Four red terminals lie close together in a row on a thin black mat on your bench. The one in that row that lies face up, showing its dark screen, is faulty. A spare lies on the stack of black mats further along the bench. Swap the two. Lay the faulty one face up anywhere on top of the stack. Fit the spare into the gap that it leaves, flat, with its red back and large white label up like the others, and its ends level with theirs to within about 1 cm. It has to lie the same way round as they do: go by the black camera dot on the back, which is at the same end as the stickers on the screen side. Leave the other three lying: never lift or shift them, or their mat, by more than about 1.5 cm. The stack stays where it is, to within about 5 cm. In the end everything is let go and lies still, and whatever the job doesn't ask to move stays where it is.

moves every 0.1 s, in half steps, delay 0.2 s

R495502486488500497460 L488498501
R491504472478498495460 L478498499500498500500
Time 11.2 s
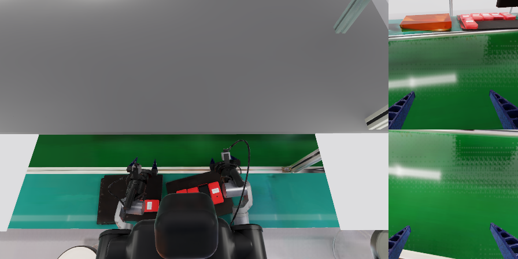C565 R540798347485562577598502518097e556760230 L432796345511526596599500488103e419758213

R478498453458496492460e531498563 L454494498500494500500
R475504431439496485460e537492602 L436492497500490500500
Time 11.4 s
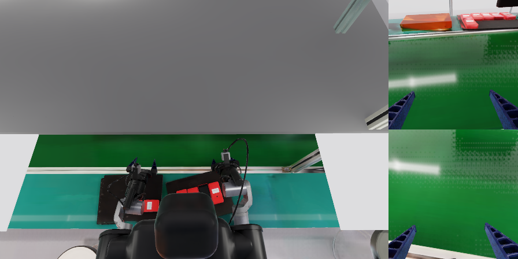C565 R540799344485567573598502518071e557760233 L430795345511526596599500489103e418757213

R473496427437492481467 L422490498500490502500
R468500419431494483483 L420492498500490500500
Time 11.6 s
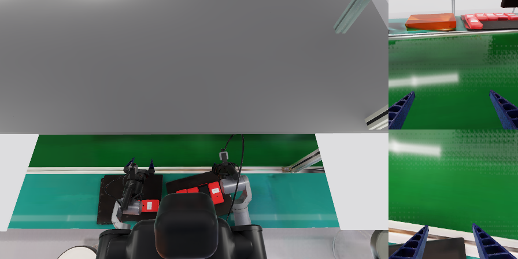C565 R537800334489586549598501519036e560760245 L422794345507526596600500493103e416756213

R464502410437496485495e619408655 L416490496500490500500
R478504403447492480500 L418492496500490500500
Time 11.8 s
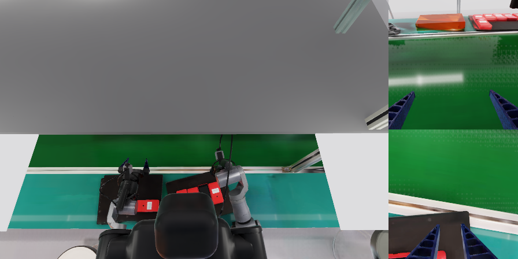C565 R532801326491595530598504519026e565755256 L416794345504526596600500496103e413755213

R476512379455492482500e556418590 L416492496500490502500
R473510381465494486500 L418494496500490502500
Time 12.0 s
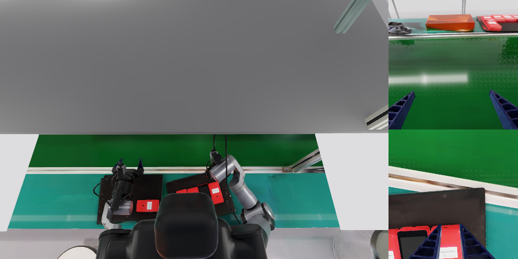C565 R529801316495599511598503521025e574747269 L407793344501526597600500499103e409754212

R465510381470494491500 L422492496500490500500
R465508387472496493500e485486527 L426492497500490500500
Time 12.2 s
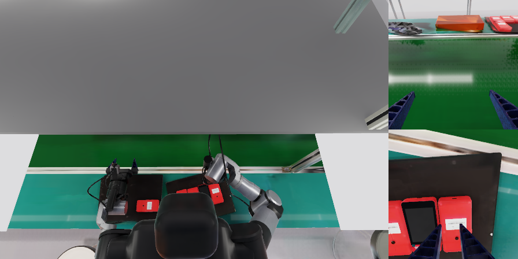C565 R526802303500600497598500521025e577741275 L399792344497526597600500503103e406752212

R472506415480496495500e487488523 L446494498500492500500
R484504447488496495500 L464496498
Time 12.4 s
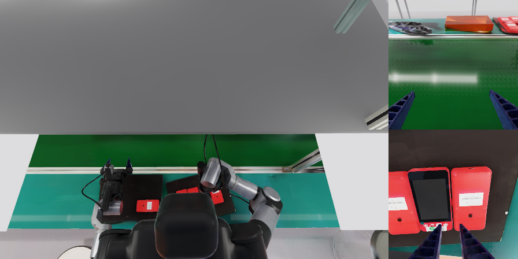C565 R522803290502599486598501522025e576740278 L391791343494526596600500506103e404751213

R493500476494498498500 L484498499
R496500492e500494506 L492500500
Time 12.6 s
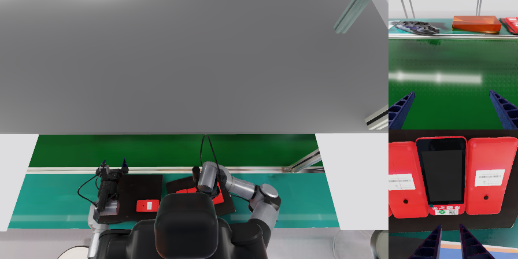C565 R520803285505598482597500523025e575740279 L388791343493526596600500508103e402750213

hold
hold
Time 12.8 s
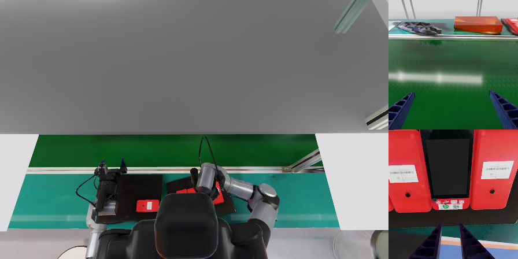C565 R519803284504598480597500523025e574739280 L387791343492526596600500508103e401750213

hold
hold
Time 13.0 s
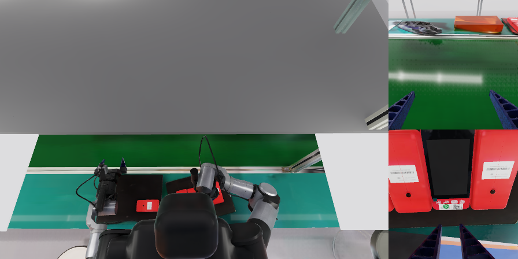C565 R520803284504598481597500523025e574739280 L387791343492526596600500508103e401750213

R504508490
R507516480
R511534467e518492495
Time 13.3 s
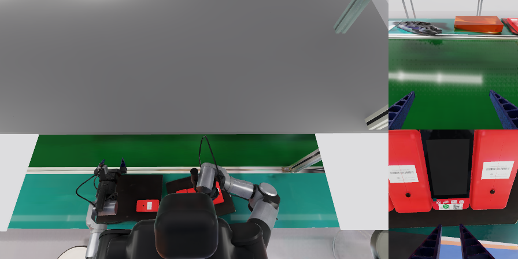C565 R520804283504598481597500523025e575739279 L387791343492526596600500508103e401750213

R510548461e520490497
R511550473
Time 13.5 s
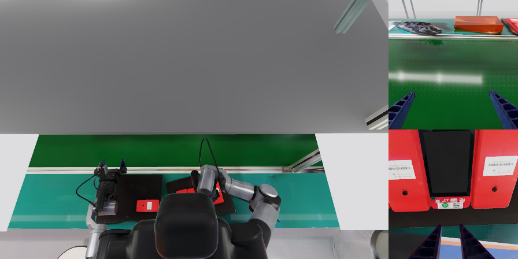C565 R520807280504598481597501523025e577739279 L387791343492526596600500508103e401750213

R505546488
R498532508e493492514
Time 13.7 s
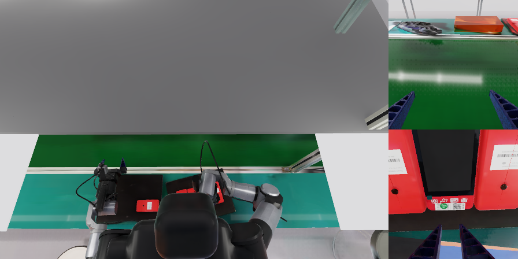C565 R521812277504598481597500524025e578738278 L387791343492526596600500508103e401750213

R491518522e485484529
R492506546
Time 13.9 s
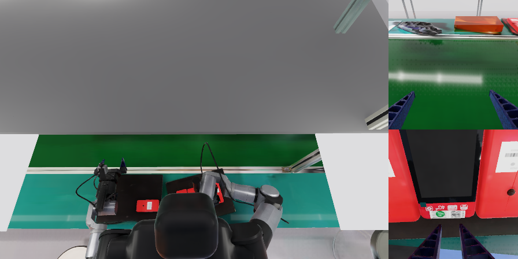C565 R521816277504598480597501523025e578738279 L387791343492526596600500508103e401750213

R488502555
R485502565
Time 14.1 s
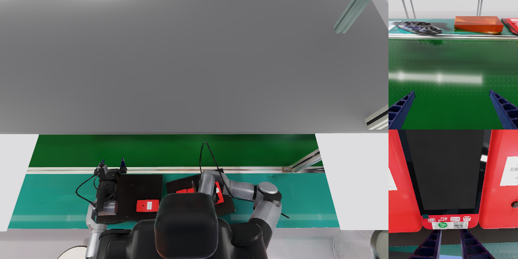C565 R520817281505598478597500524025e575737282 L387791343492526596600500508103e401750213

R483502571506502500500
R488488543e483478529
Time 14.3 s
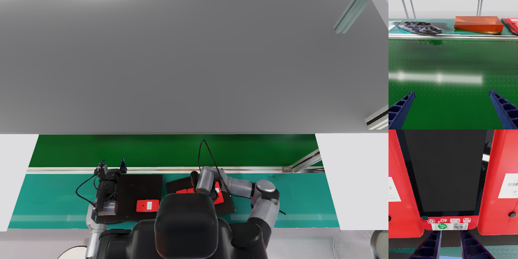C565 R519817286505598480597500524025e573736284 L387791343492526596600500508103e401750213

R491476526e493472526
R495464532494500498500
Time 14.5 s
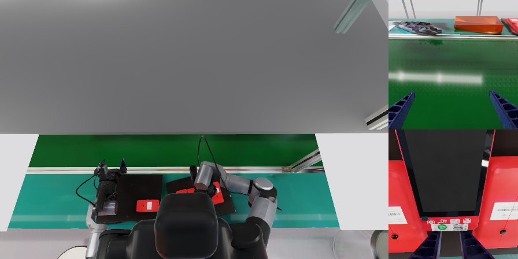C565 R518815291505598480597500524025e571733287 L387791343492526596600500508103e401750213

R490456545488500497500
R479466577482500495540
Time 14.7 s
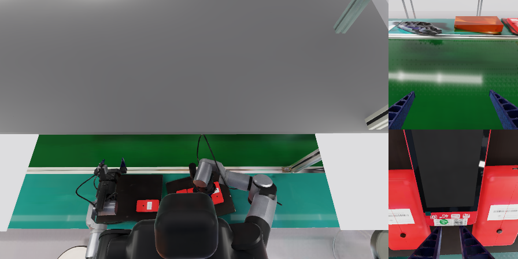C565 R518813293506597478597500524025e570731289 L387791343492526596600500508103e401750213

R474478595474500493540e378456558
R480486583478504493540e384458545
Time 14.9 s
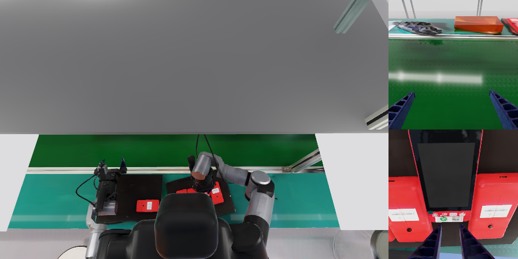C565 R516809300507595471597500526038e563728294 L387791343492526596600500508103e401750213

R491492562486504493530e395468525
R497498528494504494518
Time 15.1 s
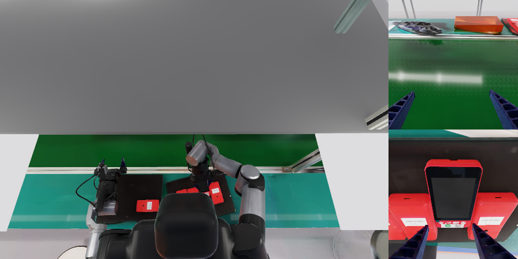C565 R513807309509592463597501526070e551725298 L387791343492526596600500508103e401750213

R502500508498504496506
hold
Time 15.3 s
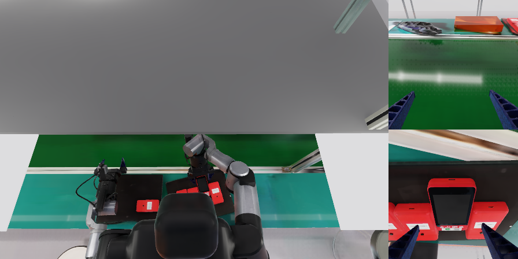C565 R513807313510591460597500524087e545723300 L387791343492526596600500508103e401750213

hold
hold
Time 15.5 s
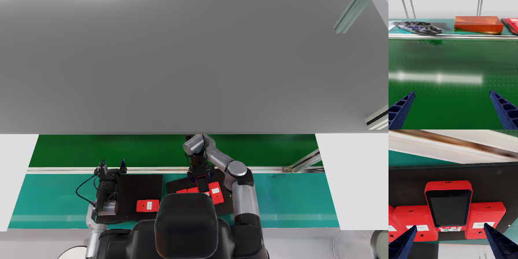C565 R513807313510591460597499523087e544722300 L387791343492526596600500508103e401750213

R498500496
hold
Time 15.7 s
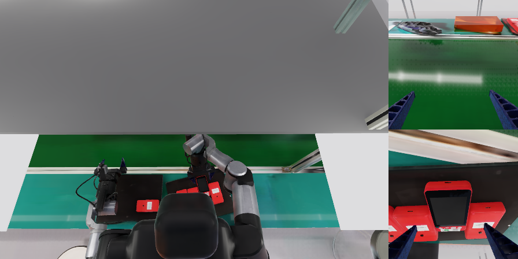C565 R513807312510591460597500524087e543722300 L387791343492526596600500508103e401750213

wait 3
R500512498
R500524498
R502542496
R502552496
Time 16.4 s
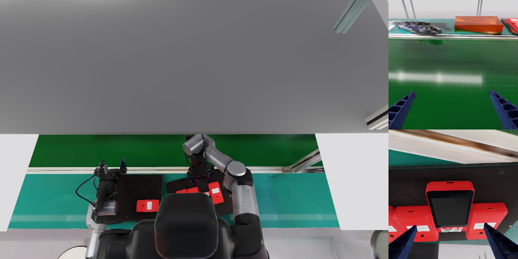C565 R513810312510591459597500524087e542724299 L387791343492526596600500508103e401750213

R502540496
R502522500
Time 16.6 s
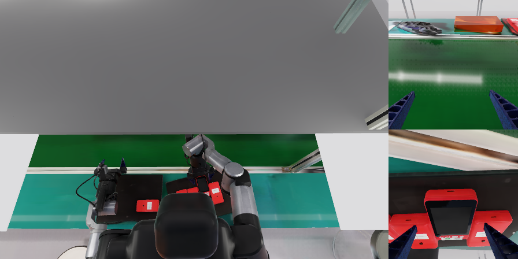C565 R513814312510591459597500524087e540725298 L387791343492526596600500508103e401750213

R504510502502500500460
R502506502502500500460
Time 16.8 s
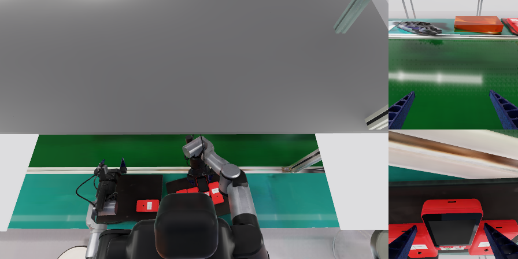C565 R513817311510591459597500524087e538726297 L387791343492526596600500508103e401750213

R502502502500500500471e500492504
R500502502500500500484e498492504
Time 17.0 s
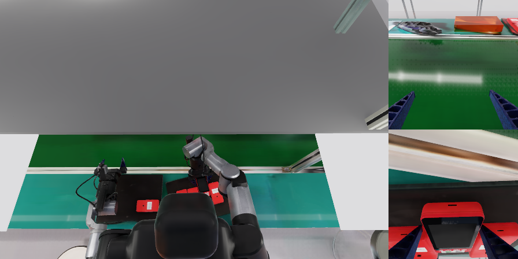C565 R513817311510591460597500524061e538726297 L387791343492526596600500508103e401750213

R502502504502500500484
R502502502502500500484
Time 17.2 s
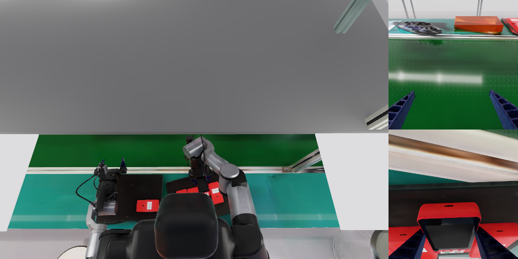C565 R513817311510591459597500524061e537725298 L387791343492526596600500508103e401750213

hold
hold
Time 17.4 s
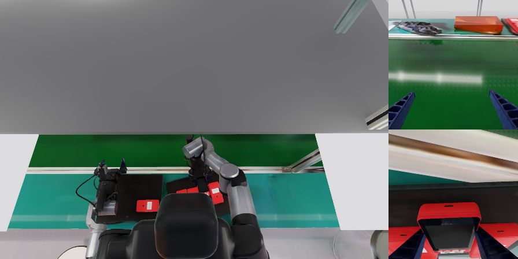C565 R512817311510591460597500524061e538725298 L387791343492526596600500508103e401750213

R502500502
R502500502
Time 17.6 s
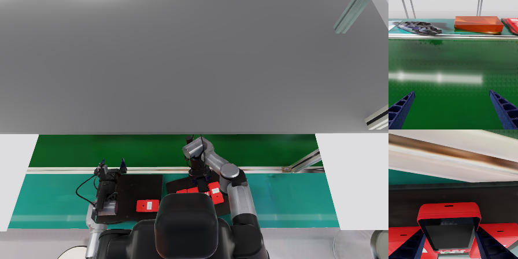C565 R512817311510591460597500524061e538725298 L387791343492526596600500508103e401750213

R502500502
R502502502
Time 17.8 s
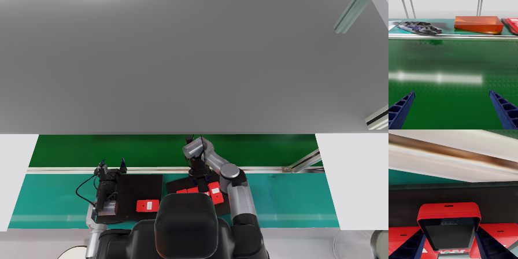C565 R512817311510591460597500524061e538725298 L387791343492526596600500508103e401750213

R502502502
hold
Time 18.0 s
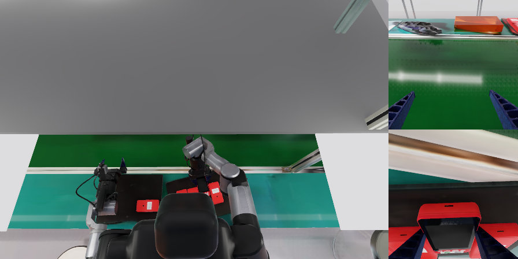C565 R513817311510591460597500524061e539725298 L387791343492526596600500508103e401750213

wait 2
R502486502
R502472502
R488450501498508500490
R472436497498516502490
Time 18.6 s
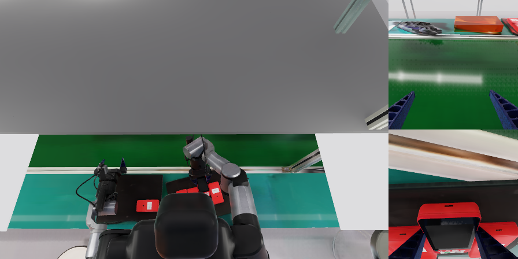C565 R514815311511591460597499523061e540724299 L387791343492526596600500508103e401750213

R442442497500536502490
R418452494500554502490
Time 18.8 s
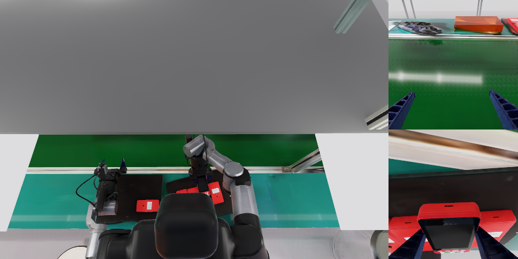C565 R511809311508591459599499517061e543722300 L387791343492526596600500508103e401750213

R395462491500564504490
R392466493500570502490
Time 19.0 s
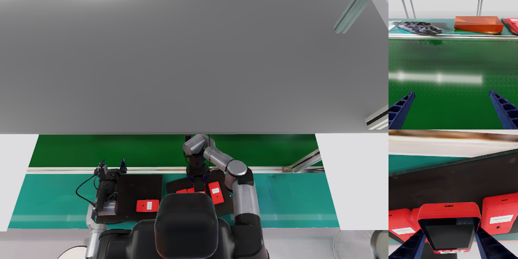C565 R502804310500591459600499496061e545721300 L387791343492526596600500508103e401750213

R389470489500572502490e518502499
R389472489500572504490
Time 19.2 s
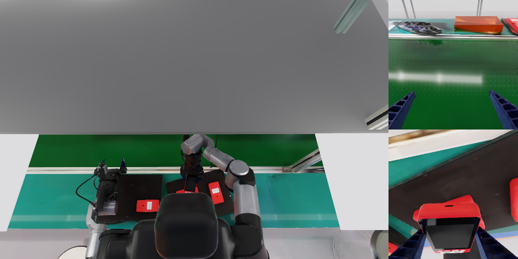C565 R491801310489591461595498469061e546721300 L387791343492526596600500508103e401750213

R391484487500570504490
R389490489500570504490
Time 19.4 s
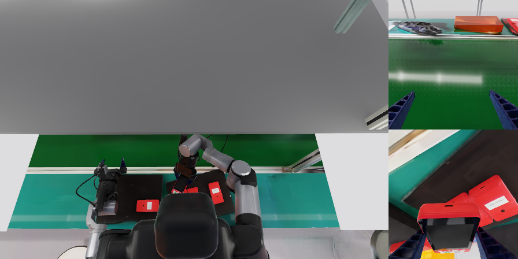C565 R479799309478591466582499443061e548722300 L387791343492526596600500508103e401750213

R389496487500570504490
R387502483500568502490
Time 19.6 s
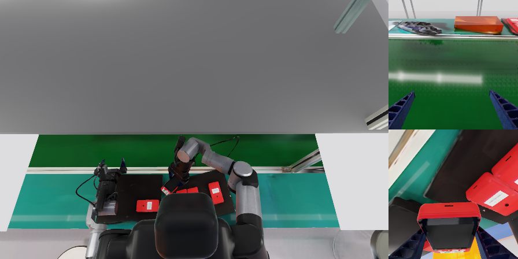C565 R468798310469591474562499422061e549724299 L387791343492526596600500508103e401750213

R393506479498564502490
R397508483500560504490e451530480
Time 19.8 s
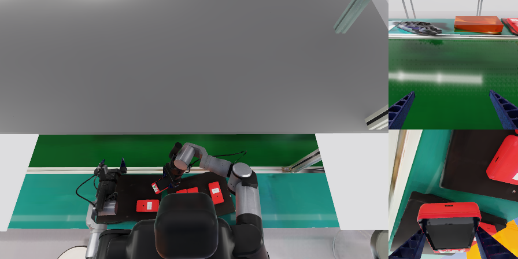C565 R457799309463592484538500408061e547726298 L387791343492526596600500508103e401750213

R429522485500542502490e457530478
R451528482498524502490
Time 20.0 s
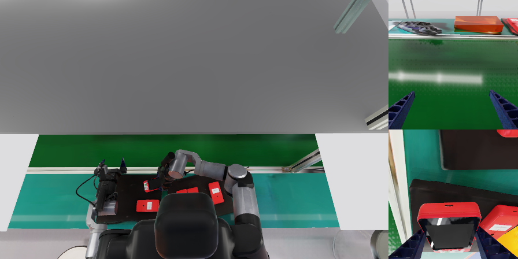C565 R447800309460591495515500401061e542729296 L387791343492526596600500508103e401750213

R482530495498512500490
R492522494
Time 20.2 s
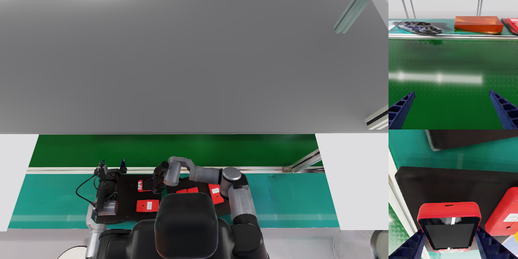C565 R441804307459591498505500400061e538732294 L387791343492526596600500508103e401750213

R498510500
R496500496
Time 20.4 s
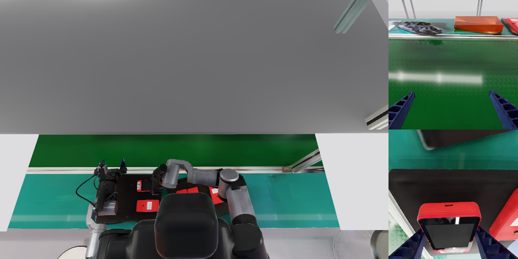C565 R441807307459591498504500400061e537733293 L387791343492526596600500508103e401750213

R496496496
R496496496
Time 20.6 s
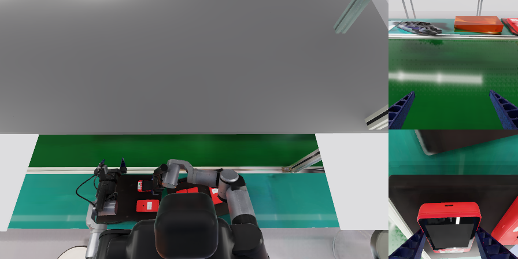C565 R441807307459591498504500400061e537733293 L387791343492526596600500508103e401750213

R496496496
R496496498
R496496498
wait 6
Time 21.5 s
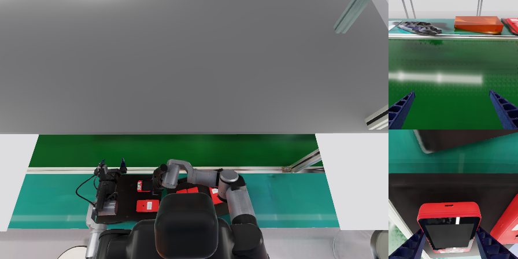C565 R440806307459591498504499400061e537733293 L387791343492526596600500508103e401750213

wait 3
R496504500
R492506500
R492510500
R494512500
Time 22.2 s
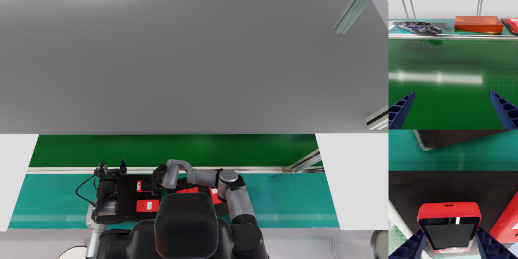C565 R439807306458591498504499400061e536733293 L387791343492526596600500508103e401750213

R498510500
R502512500e498490506
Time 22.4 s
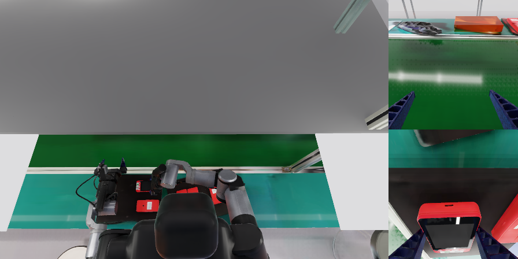C565 R438807306458591498504499400061e535733293 L387791343492526596600500508103e401750213

R502516502e498490508
R508516506
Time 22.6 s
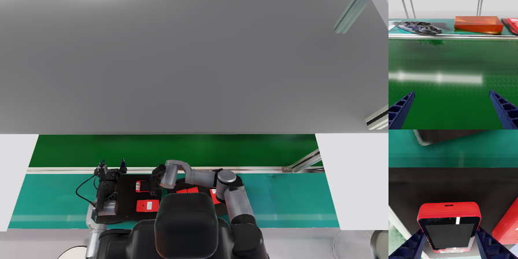C565 R438808306458591497504499400061e535732293 L387791343492526596600500508103e401750213

R506516506
R500500500
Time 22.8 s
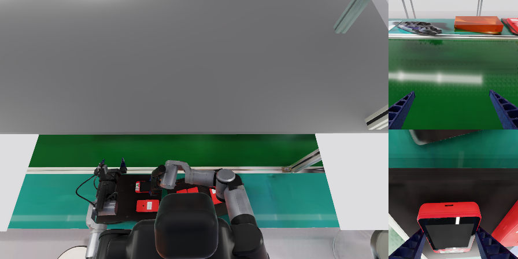C565 R438809306458591497504499400061e535732293 L387791343492526596600500508103e401750213

R500500500500500500490
hold
